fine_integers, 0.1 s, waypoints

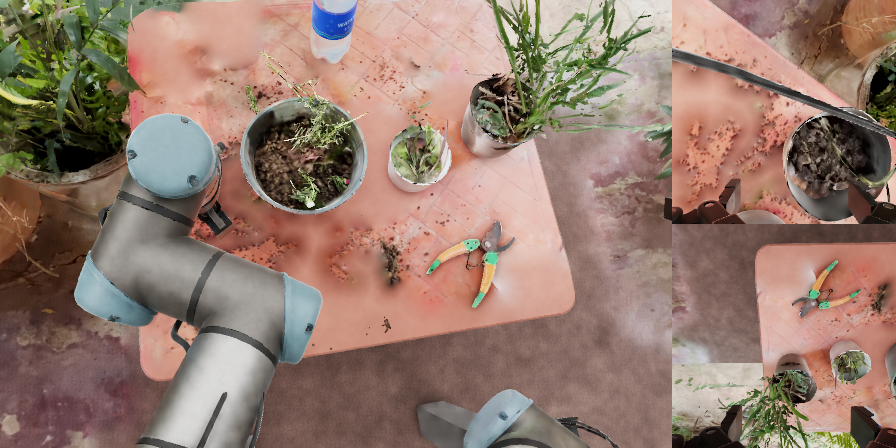R 369 -371 428, 47 -2 -88, 2 100 -1, 88. L 531 214 190, 20 11 -97, 83 51 23, 87. Camera 285 94 893, 24 -12 -96, -16 -98 8
36909,-37126,42819,220,26478,-228,8760,53086,21351,18964,14683,26165,2946,8746

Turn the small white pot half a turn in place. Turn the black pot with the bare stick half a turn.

36909,-37126,42820,220,26477,-228,8760,53418,20893,18164,15079,26043,2984,8747
